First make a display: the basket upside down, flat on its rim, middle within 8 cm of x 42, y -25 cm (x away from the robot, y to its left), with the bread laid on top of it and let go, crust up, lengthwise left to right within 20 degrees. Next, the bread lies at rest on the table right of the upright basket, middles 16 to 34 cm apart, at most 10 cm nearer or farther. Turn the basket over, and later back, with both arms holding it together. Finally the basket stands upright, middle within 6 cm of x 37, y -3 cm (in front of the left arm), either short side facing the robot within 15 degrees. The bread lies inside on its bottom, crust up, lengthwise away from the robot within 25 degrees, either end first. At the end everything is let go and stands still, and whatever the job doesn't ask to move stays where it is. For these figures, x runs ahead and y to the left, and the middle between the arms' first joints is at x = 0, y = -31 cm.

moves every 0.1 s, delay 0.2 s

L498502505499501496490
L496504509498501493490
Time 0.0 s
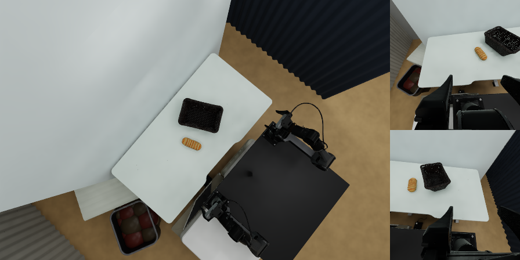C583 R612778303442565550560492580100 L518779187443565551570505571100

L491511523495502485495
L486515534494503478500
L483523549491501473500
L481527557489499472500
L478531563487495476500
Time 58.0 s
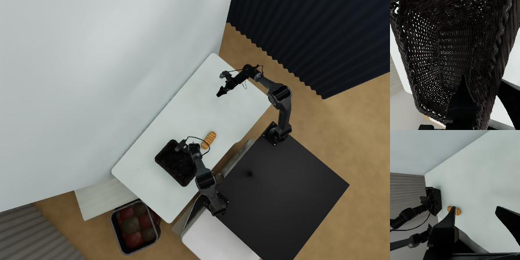C583 R541808349440569460549572550090 L486835248473595483564531571052

L537442529501536497523
L541459531500540493505
L545484533499542489500
L547500535498544486500
L548511536498546485500
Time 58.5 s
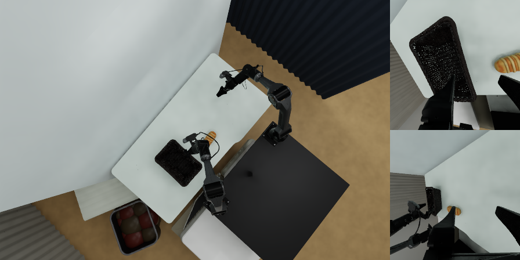C583 R541808349440569460549572550090 L499818257474596492590527534090

L549518536499547485500
L548525536500548486500
L548530537502548487500
L542532534503543490500
L536531530504539492500
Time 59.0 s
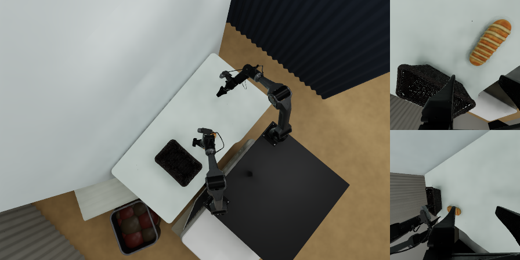C583 R541808349440569460549572550090 L516828267492600495595506470090

L525523523505526495500
L517516519505516497500
L511505515505507498500
L508498514505503499500
L508493513505501499500
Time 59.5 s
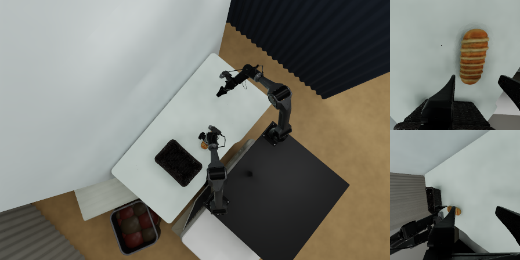C583 R541808349440569460549572550090 L523841271498600495579499439090

L507492513505501499500
L507492513505501499500
L507492513505501499500
L506494510504501499500
L504495507
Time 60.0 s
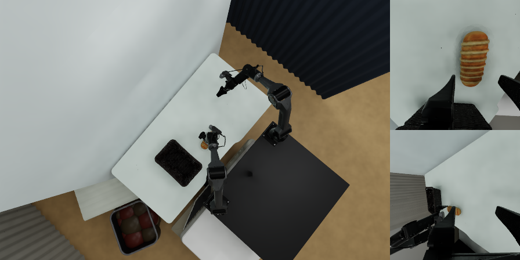C583 R541808349440569460549572550090 L524841273498600497579500439090

L502496504
L501497502
L500498501
hold
hold
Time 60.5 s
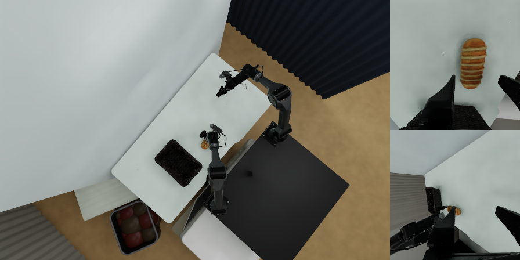C583 R541808349440569460549572550090 L525840275499600500579501438090

hold
L500506500
L500512500
L500528499
L500542497
L500542495
L499535494
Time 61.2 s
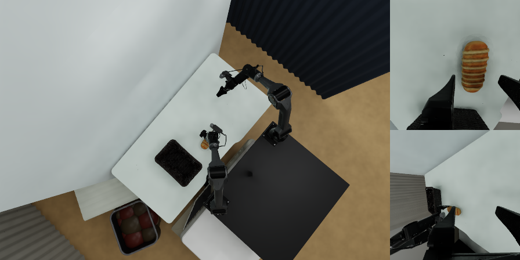C583 R541808349440569460549572550090 L526845276499600502578502438090

L498521494498499501460
L497512495498498501460
L497507495498498501460
L497507495498499501460
L496500494498499501460
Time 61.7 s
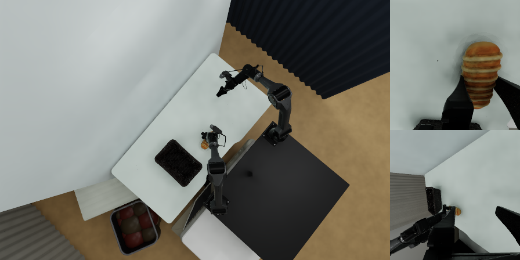C583 R541808349440569460549572550090 L526852276500600502579501438056

L495493494498498501460
L488474490498490500460
L481456487499482500490
L465444478499468500490
L454442470499457499490
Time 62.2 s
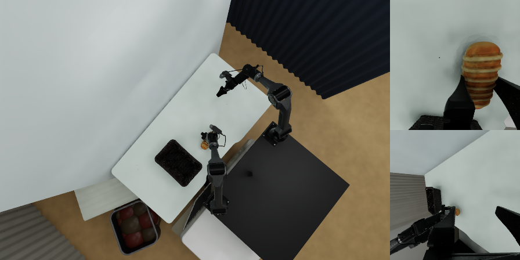C583 R541808349440569460549572550090 L524846275499600502583502444056

L445449460498450499490
L441456455497449498490
L439467450497450498490
L439474446498451498490
L439483443498453499490
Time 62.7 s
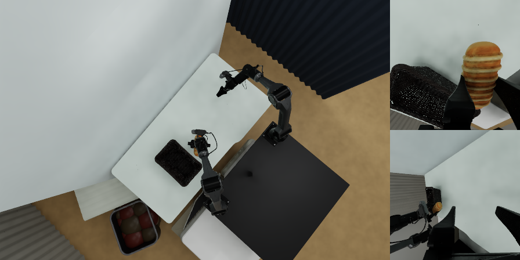C583 R541808349440569460549572550090 L501824262498600502600502505056

L439489441499454499490
L445499445499458498490
L452506450500461498490
L469512467500473498490
L483515481500483499490
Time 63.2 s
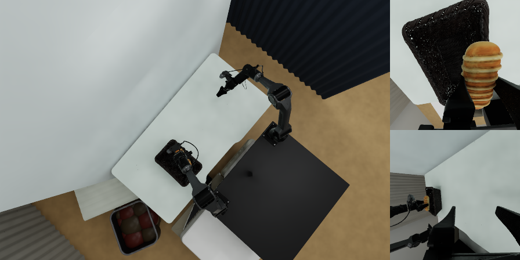C583 R541808349440569460549572550090 L477821239499600499578502562056

L494512492500492499490
L500509496500496499490
L501505497
L501504497
L501504497
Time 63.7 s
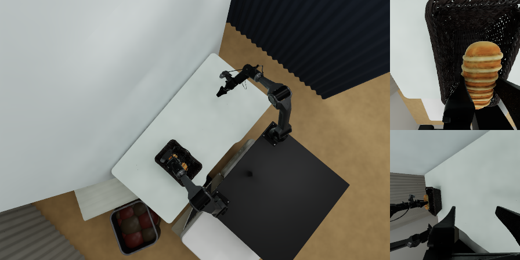C583 R541808349440569460549572550090 L472823235499600500569501572056

L501503497
L501503498
L500502499
hold
hold
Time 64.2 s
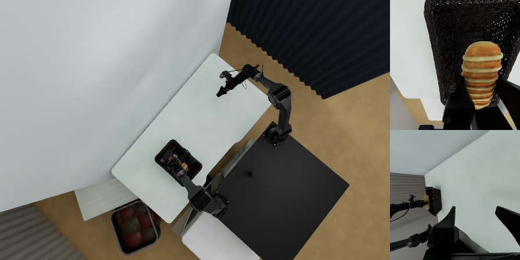C583 R541808349440569460549572550090 L473824235499600499568501573056

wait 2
L500508500
L500515500
L500534500
L499549501
L499556501500499500490
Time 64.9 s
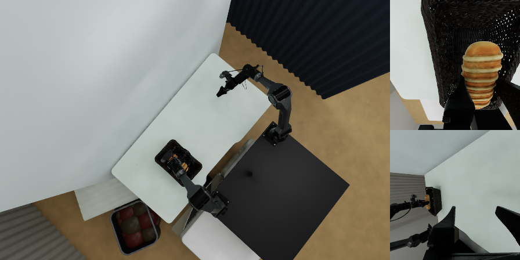C583 R541808349440569460549572550090 L473828235500600499568501573056

L499555500
L498541500
L498528500
L497513501500501501523
L498505500500501501523
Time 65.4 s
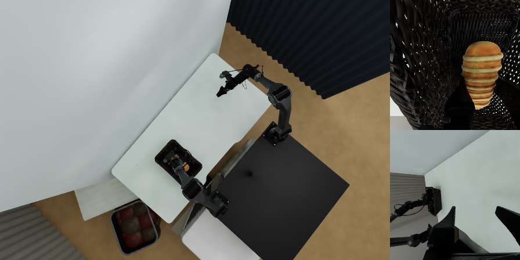C583 R541808349440569460549572550090 L474849234501600499567500575056

L498502500500501501518
L498500500
L498494500
L498488500
L499472499
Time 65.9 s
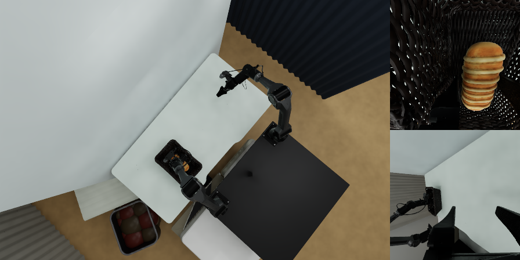C583 R541808349440569460549572550090 L473851234501600499566500575077

L499457499
L500442498500501501510
L500433498499501500510
L506430493499502500508
L512430488499502499500
